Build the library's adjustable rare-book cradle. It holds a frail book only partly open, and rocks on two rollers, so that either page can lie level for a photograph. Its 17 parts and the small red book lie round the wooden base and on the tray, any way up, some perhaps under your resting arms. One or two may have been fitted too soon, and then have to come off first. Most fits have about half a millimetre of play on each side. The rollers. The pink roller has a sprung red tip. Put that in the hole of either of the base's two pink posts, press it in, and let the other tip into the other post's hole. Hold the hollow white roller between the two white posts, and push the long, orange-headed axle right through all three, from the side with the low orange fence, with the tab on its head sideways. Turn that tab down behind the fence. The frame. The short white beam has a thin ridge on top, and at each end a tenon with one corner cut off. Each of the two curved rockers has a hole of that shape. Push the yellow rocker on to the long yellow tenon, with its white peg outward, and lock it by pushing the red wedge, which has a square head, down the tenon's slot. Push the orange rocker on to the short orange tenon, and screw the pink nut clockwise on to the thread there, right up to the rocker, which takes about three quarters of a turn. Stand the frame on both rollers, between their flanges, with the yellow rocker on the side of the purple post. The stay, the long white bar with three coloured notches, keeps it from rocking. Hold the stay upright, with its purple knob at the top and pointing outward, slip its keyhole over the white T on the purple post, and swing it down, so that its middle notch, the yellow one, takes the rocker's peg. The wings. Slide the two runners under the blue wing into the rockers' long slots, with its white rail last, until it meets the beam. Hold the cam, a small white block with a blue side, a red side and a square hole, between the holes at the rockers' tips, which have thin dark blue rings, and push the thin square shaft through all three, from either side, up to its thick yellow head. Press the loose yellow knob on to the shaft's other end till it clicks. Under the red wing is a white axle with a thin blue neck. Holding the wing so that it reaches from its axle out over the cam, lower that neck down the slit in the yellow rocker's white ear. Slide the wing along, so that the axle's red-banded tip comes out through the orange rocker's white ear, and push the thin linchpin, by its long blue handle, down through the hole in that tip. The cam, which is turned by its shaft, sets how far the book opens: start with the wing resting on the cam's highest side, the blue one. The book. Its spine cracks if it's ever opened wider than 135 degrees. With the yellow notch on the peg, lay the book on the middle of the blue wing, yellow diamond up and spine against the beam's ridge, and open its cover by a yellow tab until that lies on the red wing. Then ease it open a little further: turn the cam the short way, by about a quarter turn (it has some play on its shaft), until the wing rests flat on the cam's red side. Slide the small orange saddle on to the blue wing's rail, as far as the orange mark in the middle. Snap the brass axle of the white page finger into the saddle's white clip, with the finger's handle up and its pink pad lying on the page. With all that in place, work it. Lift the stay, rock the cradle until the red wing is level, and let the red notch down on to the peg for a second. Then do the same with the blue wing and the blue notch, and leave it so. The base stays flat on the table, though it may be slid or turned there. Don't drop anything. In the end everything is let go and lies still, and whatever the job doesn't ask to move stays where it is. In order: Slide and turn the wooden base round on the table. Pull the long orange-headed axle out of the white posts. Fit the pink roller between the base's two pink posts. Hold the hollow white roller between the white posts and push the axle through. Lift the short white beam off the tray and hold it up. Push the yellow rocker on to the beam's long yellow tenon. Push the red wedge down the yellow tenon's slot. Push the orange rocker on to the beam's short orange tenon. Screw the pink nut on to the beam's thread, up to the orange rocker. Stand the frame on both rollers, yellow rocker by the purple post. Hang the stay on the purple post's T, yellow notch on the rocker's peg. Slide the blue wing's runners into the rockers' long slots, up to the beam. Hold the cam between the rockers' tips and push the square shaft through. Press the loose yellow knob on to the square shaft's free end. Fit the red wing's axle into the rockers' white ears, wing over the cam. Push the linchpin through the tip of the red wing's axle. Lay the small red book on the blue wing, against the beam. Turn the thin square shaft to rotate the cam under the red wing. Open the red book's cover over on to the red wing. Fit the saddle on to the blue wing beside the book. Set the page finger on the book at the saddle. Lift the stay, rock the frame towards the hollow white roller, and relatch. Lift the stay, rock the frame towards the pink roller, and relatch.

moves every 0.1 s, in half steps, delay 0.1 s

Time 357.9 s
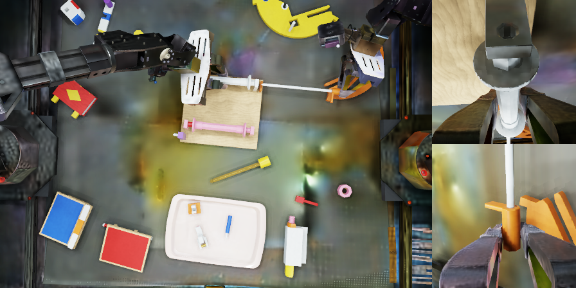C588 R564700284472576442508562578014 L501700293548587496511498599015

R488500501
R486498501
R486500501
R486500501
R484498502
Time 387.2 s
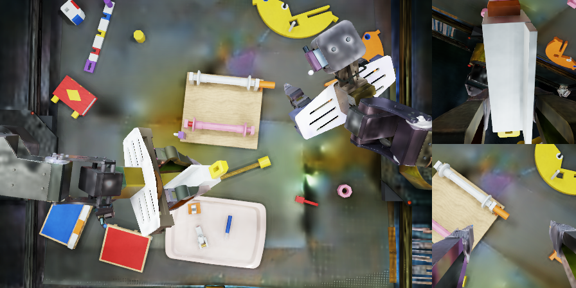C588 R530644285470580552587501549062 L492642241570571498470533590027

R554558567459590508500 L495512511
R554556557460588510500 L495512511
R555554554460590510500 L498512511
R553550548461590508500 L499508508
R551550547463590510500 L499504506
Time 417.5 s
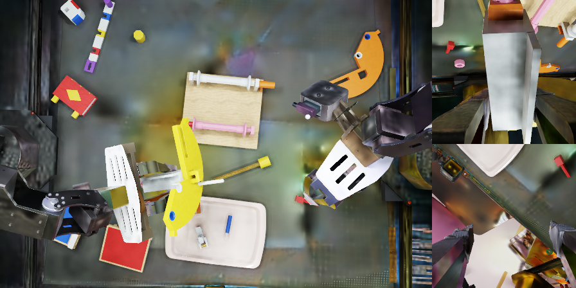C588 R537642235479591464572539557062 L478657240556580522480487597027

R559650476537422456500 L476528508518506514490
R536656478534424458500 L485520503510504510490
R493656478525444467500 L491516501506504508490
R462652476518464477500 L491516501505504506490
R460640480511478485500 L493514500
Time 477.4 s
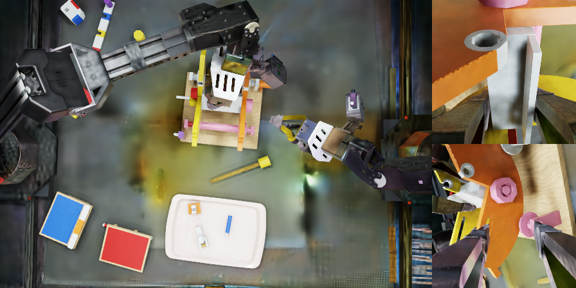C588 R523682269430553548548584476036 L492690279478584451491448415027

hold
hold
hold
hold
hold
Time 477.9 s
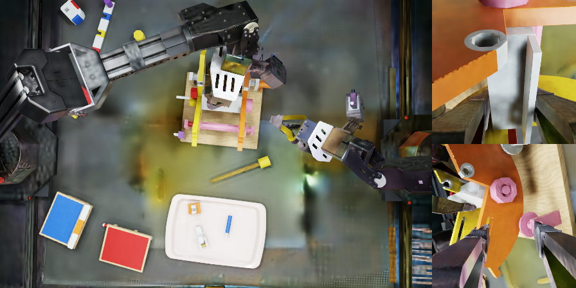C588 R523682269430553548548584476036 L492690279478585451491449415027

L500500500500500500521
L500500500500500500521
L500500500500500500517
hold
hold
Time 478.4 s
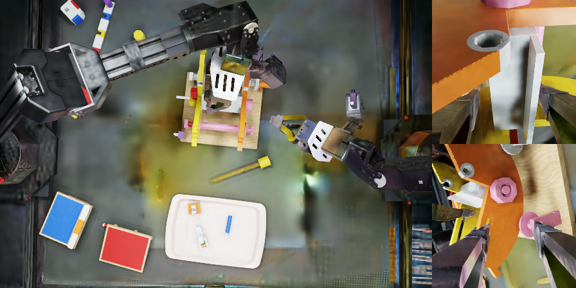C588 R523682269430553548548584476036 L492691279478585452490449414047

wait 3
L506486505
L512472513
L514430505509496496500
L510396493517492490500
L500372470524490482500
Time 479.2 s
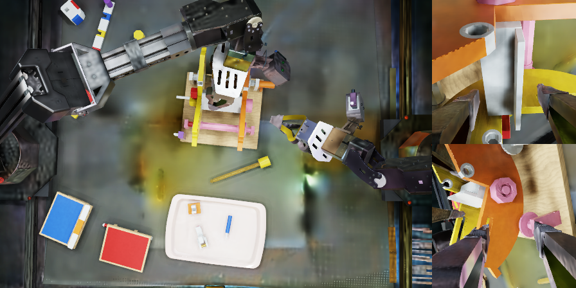C588 R523682269430553548548584477036 L493686280478585452490449414047

L493362446529492476500
L478378432528492474500
L465394432527492473500
L452408441524490472500
L445418446524488472500
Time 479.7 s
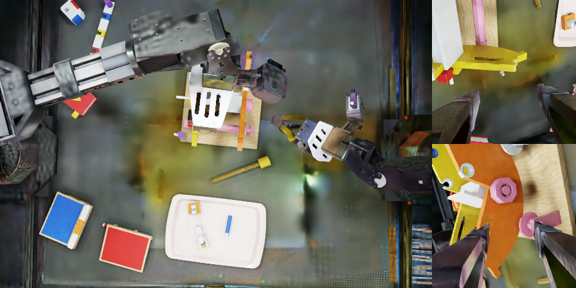C588 R523682269430553548548584477036 L489658268497595470490470405047

L436432450522490472500
L432442451520492470500
L424458464520492470500
L422470475519492469500
L423494507525494469500
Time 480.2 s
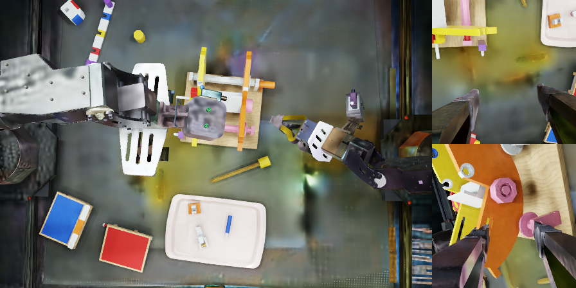C588 R523682269430553548548584477036 L473643257521597486492488401047

L423514534530496473500
L447542586535498490500
L471562623536500506500
L491576650531500522500
L498578657525500531500
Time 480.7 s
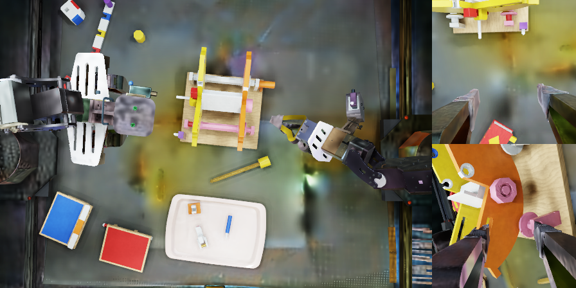C588 R523682269430553548548584477036 L460647271533594508490512401047

L496582654516502538500
L493578654511502539500
L484576651506502538500
L475580649501502539500
L461582643497502537500
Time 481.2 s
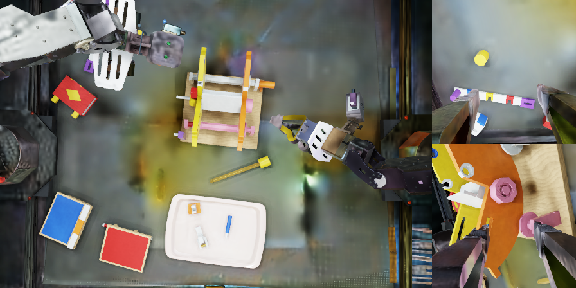C588 R523682269430553548548584477036 L456663303507598516481517403047

L452584637493502535500
L438588629489502533500
L429590624486502532500
L428588605487502527500
L432586587489500523500
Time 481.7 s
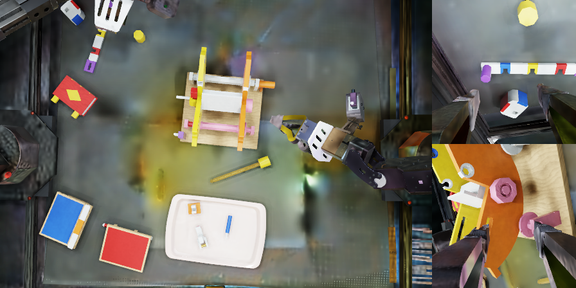C588 R523682269430553548548584477036 L443681329483598508473503404047

L454570556495500514500
L474560532498498507500
L491536514
L494524505
L492516503
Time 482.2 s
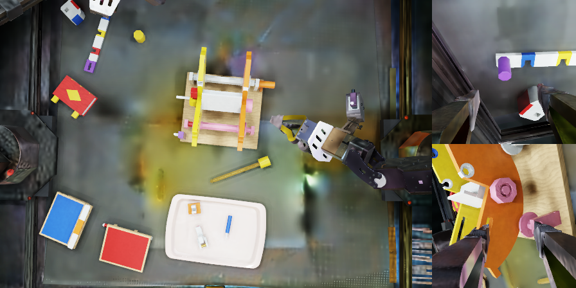C588 R523682269430553548548584477036 L436692338476597504473498404047

L494514502
L492514503
L497510502
L496506501
hold
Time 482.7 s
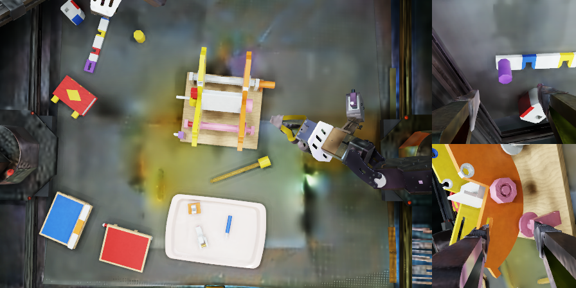C588 R523682269430553548548584477036 L435694338475597504473497404047

hold
hold
hold
L488524504502502499488
L478548507502504499488
L476556508500504500494
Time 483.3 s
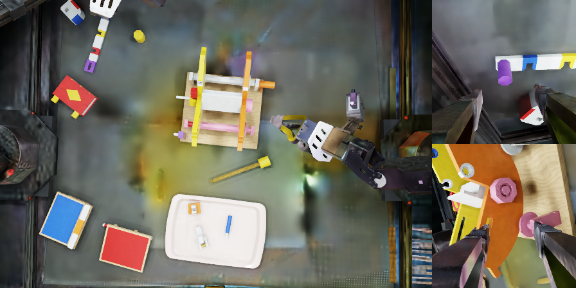C588 R523682269430553548548584477036 L434696339475597505473498404039

L480552507
L490540503
L494530502
L496520501
L497512500
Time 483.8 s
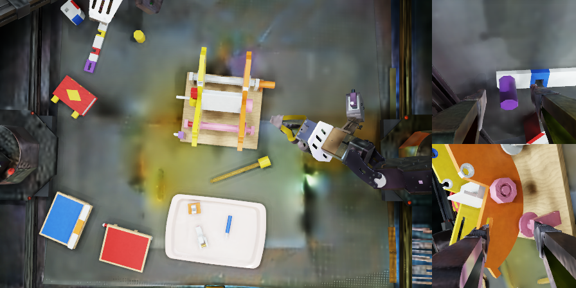C588 R523682269430553548548584477036 L431706340475597505472498404036

L499506498
hold
hold
hold
L499502498500502500464
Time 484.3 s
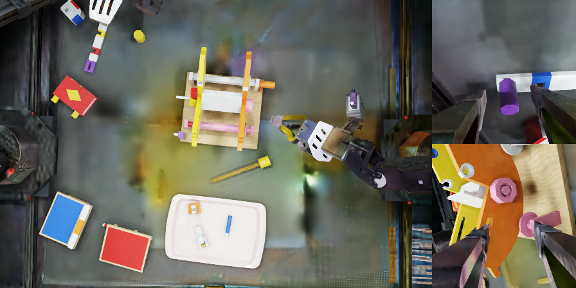C588 R523682269430553548548584477036 L430707340475597505472498404036

L499502498500500500464
L500500500500500500479
L500500500500500500487
L503498500500500500487
L500500500500500500487
R503480490510498503500 L504470499502502499490
R506462481518496504500 L507440500
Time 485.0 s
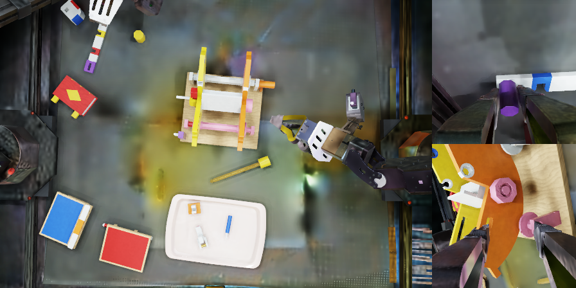C588 R523682270430553549548585477036 L430707340475597505472497404014

R523438463530496503500 L548410485510518483490
R540424453537496500500 L589392469521534467490
R544422445543498488500 L620394444527548456490
R541428440547502476500 L628408424529552452490
R485444432542504472500 L621414414529552449490
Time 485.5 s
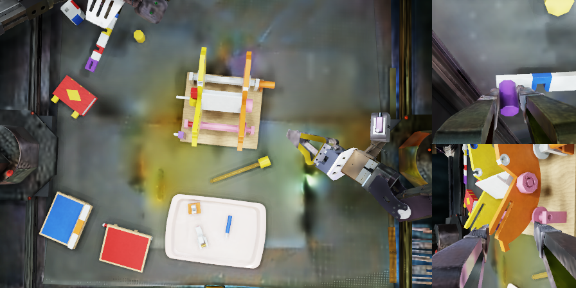C588 R530669262431541560553584504036 L443690334495598518453514413014

R435462424536504471500 L616416408529552449490
R394490436528504477500 L606418398530550446490
R375510448523504483500 L599422388531550445490
R364532466519502486500 L587430375534550441490
R355546482518502487500 L578434366533550436490
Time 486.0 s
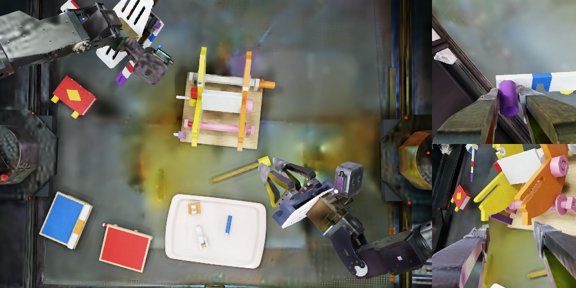C588 R514666248441537572570568523036 L467673313542584533438554443014

R354562497516502488500 L554444357535550432490
R358574505516502488500 L534458364528548437490
R406546504510500493500 L520472401520534456490
R454512501 L508486447512512476490
R451520504503498500500 L493490446512506472490
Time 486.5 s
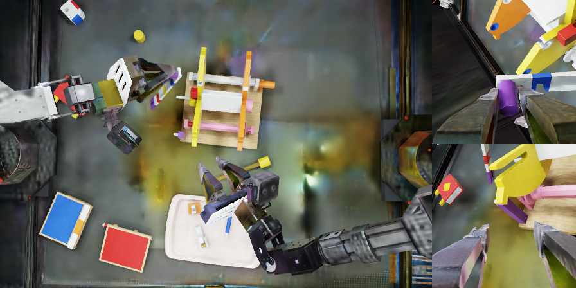C588 R489681249447535577578556529036 L477662288582551527453586480014

R424546511508498497500 L482486424510510460490
R427548519506500495500 L464478403514518448490
R445534520505502496500 L446472399516524444490
R466508508 L448472412515522449490
R478490497 L457474425514518458490
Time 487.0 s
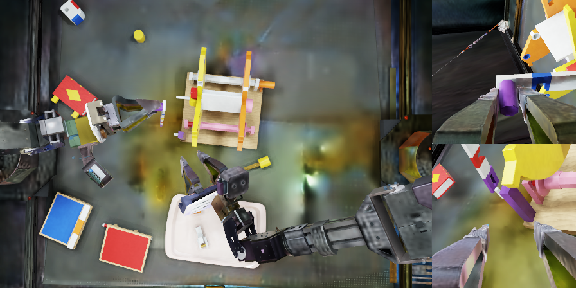C588 R478692253449534579581549531036 L470657271596518521483598496014

R485482493498498507500 L489488454507510475490
R488480494498498507500 L513500478502504489490
R489482495498498507500 L515508494
R489482495498498507500 L510506497
R492482496498500507500 L509500496
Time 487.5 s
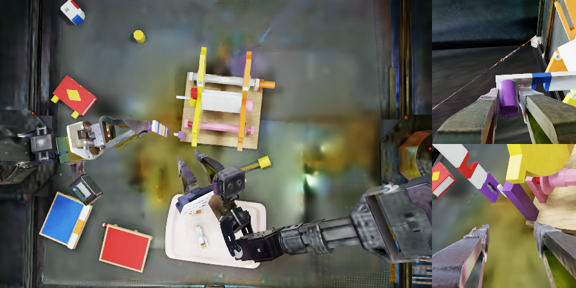C588 R477693253449533579581549532036 L467655263599502516497600502014

R493484498 L509500496
R496486498 L508498497
R497488500 L508498497
R500490500 L505500496
R500490500 L503498498
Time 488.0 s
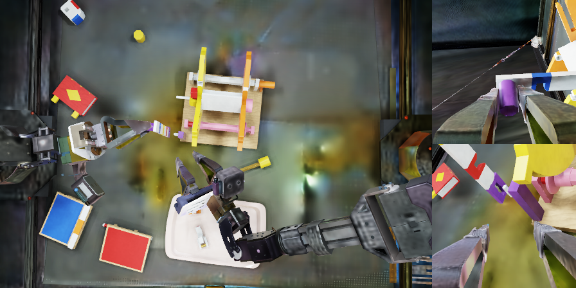C588 R476692252448533579580551531036 L468655263599502516498600502014

R500496500
hold
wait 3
L504500499
L506500495
L508500497
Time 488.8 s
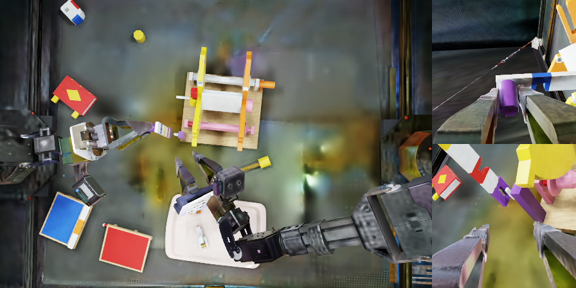C588 R476691252448533579580551531036 L469654263599502516498600501014

L509500499
L506500501
hold
hold
hold
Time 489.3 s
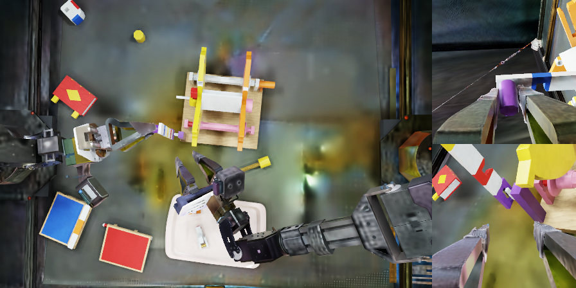C588 R476691252448533579580551531036 L470655262599502515498600501014

hold
L500500500
L502500499
L504498499
L504500499
L506500498
L506500498
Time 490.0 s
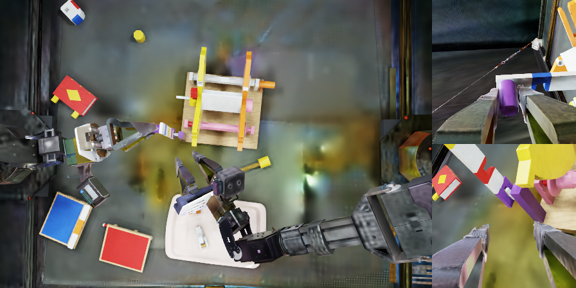C588 R476691252448533579580551531036 L471654262599502516498600501014

L506498498
L507498500
L506500501
L507498500
L503498500
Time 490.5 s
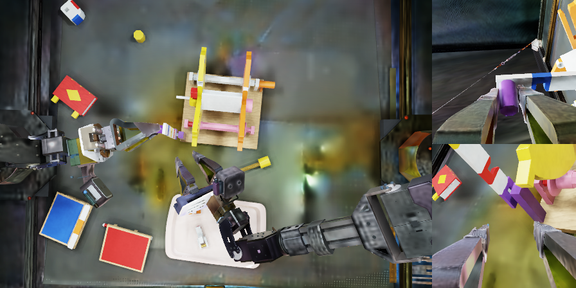C588 R476691252448533579580551531036 L472655262599502516498600501014

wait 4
L503500500
L504498499
L506498498
L506498498
L506498498
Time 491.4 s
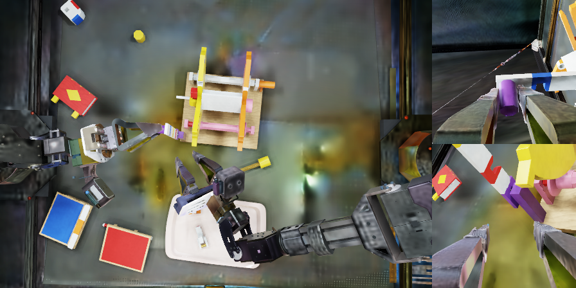C588 R476691252448533579580551531036 L473654262599502516497600501014

L506496498
L504498499
L504496499
L502496499
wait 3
L502502530478500501490
L505502561457500502490
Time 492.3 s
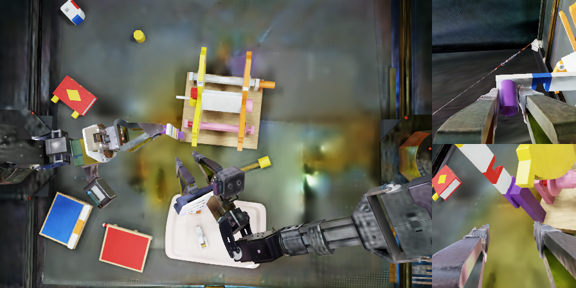C588 R476691252448533579580551531036 L474654262599502516497600501014

L504512584445498506490
L505518581443500507490
L504526576446502507490
L503532575446502507490
L505542571446502507490
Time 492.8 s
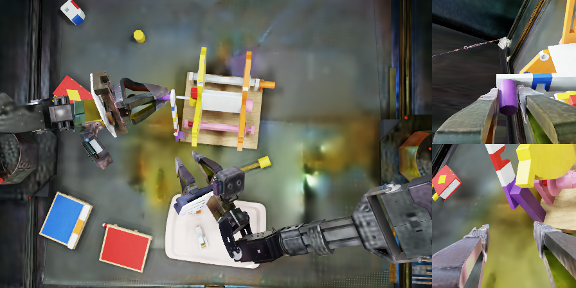C588 R476691252448533579580551531036 L475658279598512513495590456014

L504550566444502509490
L503556562443502507490
L502560558443502507490
L501564552445500506490
L500568547445500506490
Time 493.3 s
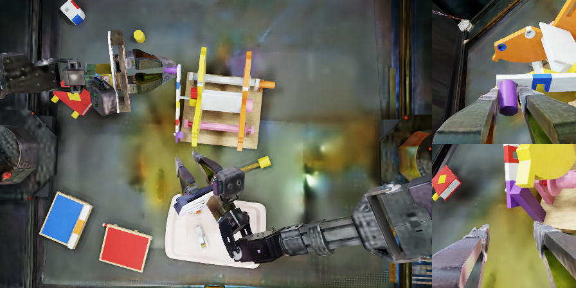C588 R476691252448533579580552531036 L476670292598521505491559420014

L500574537443502507490
L499576533443502507490
L498576524443500507490
L496580518443500507490
L494550509465500503490
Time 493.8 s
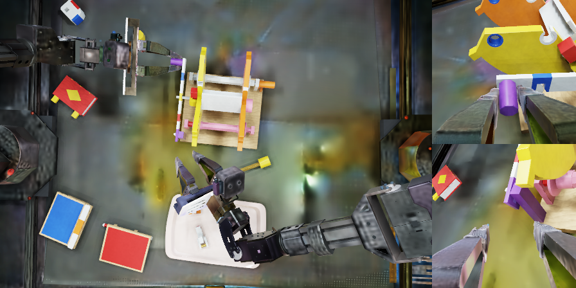C588 R476691252448533579580552531036 L477687299596525493489516402014

L494520505486500501490
L497502502
L497498502
L494498502
L494498502
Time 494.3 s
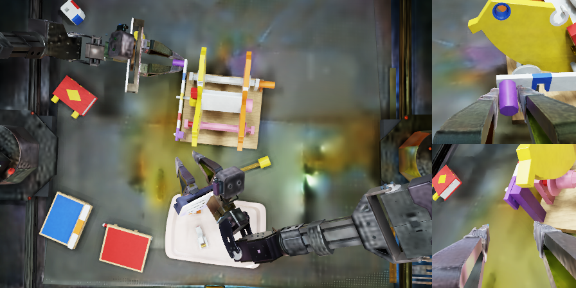C588 R476691252448533579580552531036 L477692300596525489488504401014

L494498502
L496498501
L496498501
L496496501
hold
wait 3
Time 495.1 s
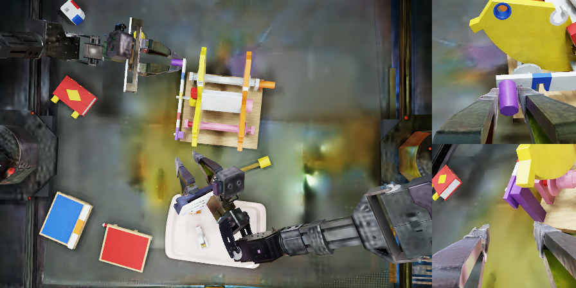C588 R476691252448533579580552531036 L477692300596525490488505401014

hold
L500504500497500500490
L500510500494500502490
L502514499491500501490
L502518499488500501490
L502518499488500501490
L504518499488502501490
L504518499488502501490
L504516499488502501490
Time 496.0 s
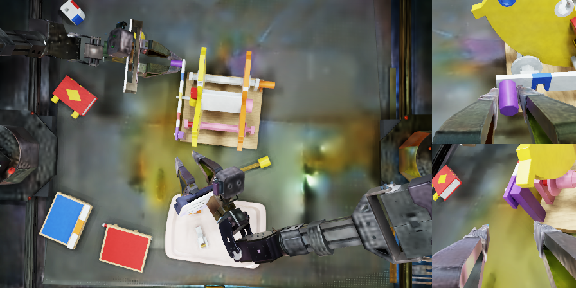C588 R476691252448533579580552531036 L476694300596525489490497401014

L504516499491502501490
L504516499491502501490
L504512499493502500490
L503508498
L504504499
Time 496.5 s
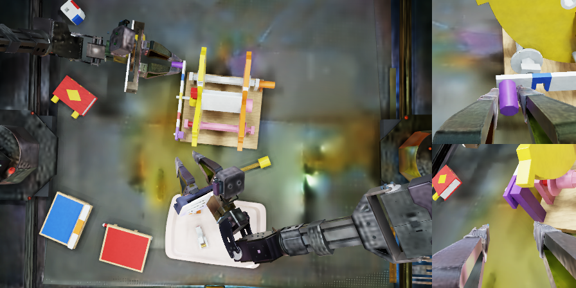C588 R476691252448533579580552531036 L476697300596525488489491401014

L504504499
L504504499
L504504499
L504502499
hold
hold
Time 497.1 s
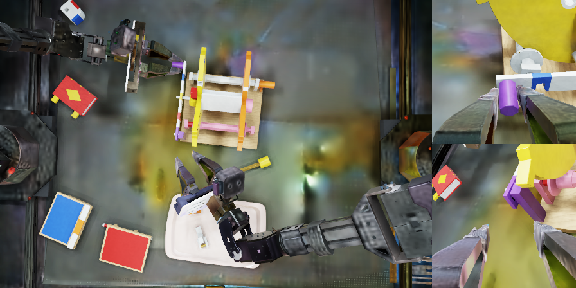C588 R476691252448533579580552531036 L476697300596525487489490401014

hold
L502502499500500500520
L500502500500500500520
L499502498500500500515
hold
hold
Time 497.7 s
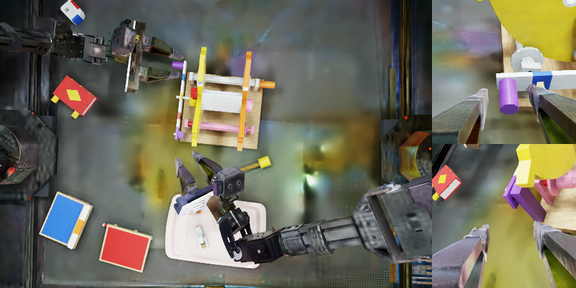C588 R476691252448533579580552531036 L476697300596525487489490401032

hold
R484476495498488507500 L472492503
R467454489494478512500 L445484506
R449410478489460523500 L397466491
R440382472486448528500 L367452474501500502500
R450362465488440528500 L402456475511486512500
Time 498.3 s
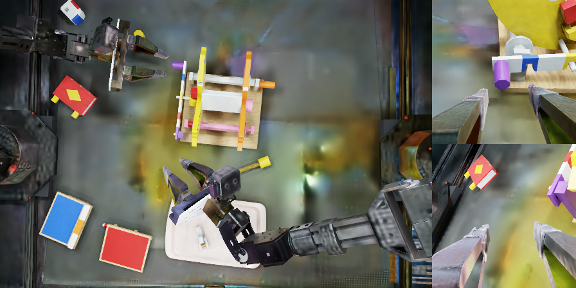C588 R469680247432530566567561541036 L465694300596525486488490401032

R464360457491436524500 L452468485520470520500
R494362445496430518500 L505480496519460526500
R518366440501426512500 L530484510514454527500
R554386438510424500500 L535488504502454523500
R579408442517424490500 L531488492493456520500
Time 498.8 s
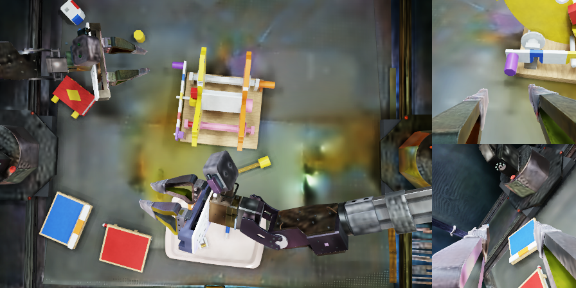C588 R464646232404519519526574562036 L460687301591540515515504401032

R617444459531428475500 L524494465477460517500
R644474477544432465500 L520498443467464516500
R648506509549446459500 L514502408456474517500
R640528529551460455500 L511506383449480518500
R637546556555472450500 L497508344438486523500
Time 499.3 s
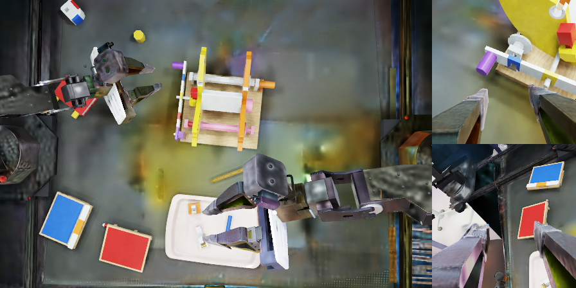C588 R492633223411538475498552586036 L465686289577557527540489409032

R640550573557478449500 L486510312427490529500
R640548586551486448500 L477506326436496527500
R639544592548492447500 L471504358453500527500
R624538585540498453500 L456500369458498531500
R611534577534502458500 L442496359457500536500
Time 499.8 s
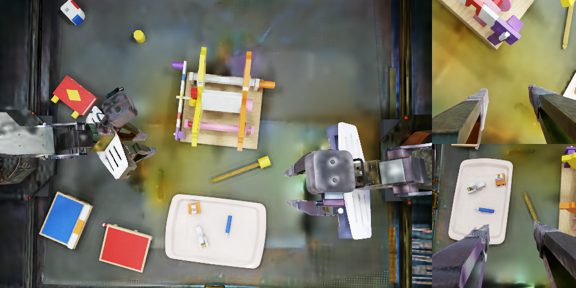C588 R524639238434573486496515599036 L460688253563578500552459425032

R580528558524504468500 L421492357462500543500
R557526540516504474500 L405490366465496548500
R527524523507504482500 L384484389479488553500
R509522513502502489500 L371480408490484557500
R499522506499502491500 L367472436505478554500
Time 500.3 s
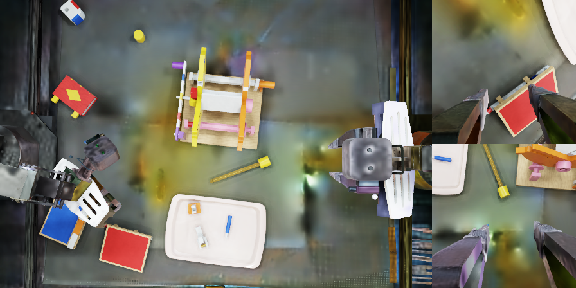C588 R539641248446584499498500600036 L439686224533592480572461443032

R497522502499502491500 L366468459515474551500
R496522501499502491500 L393474472528470542500
R496520501497502492500 L420480475534470532500
R496518501498502494500 L477516465526484518500
R497512502 L523546456514496509500
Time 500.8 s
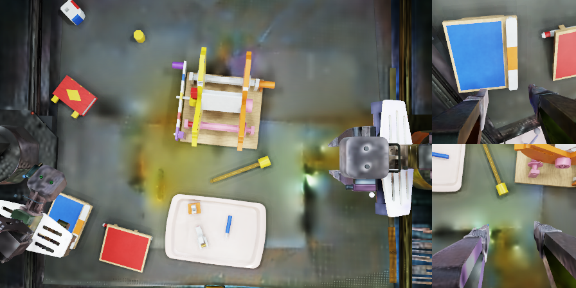C588 R539642248447585499498500600036 L415681214504600496591494459032

R497506502 L533558471507498502500
L519556486
L509534499
L500522507
L497512510505500504500
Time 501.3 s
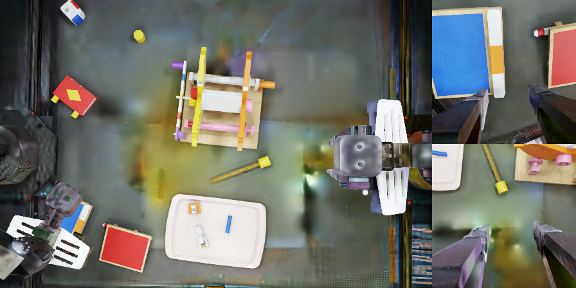C588 R539643249448586499499500600036 L419689208503600498592496461032

L497510510
L497508510507498502500
L497508510
L498506507
L498504504
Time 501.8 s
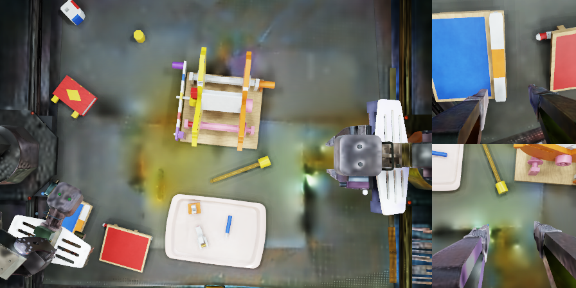C588 R539643249448586499499500600036 L419690209502600500592498461032

L498502504
hold
hold
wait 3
L497526500497502500500
L494552502
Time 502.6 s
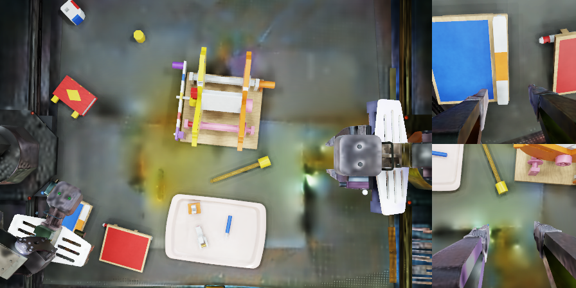C588 R539643249448586499499500600036 L419691210502600501592499461032

L496560501
L497554500
L499540498
L499530498
L499520498
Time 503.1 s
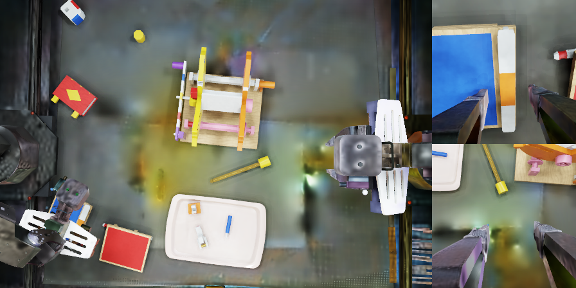C588 R539643249448586499499500600036 L418702210502600500592498461032

L499514498
L499506498
hold
hold
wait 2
L499502498497500500467
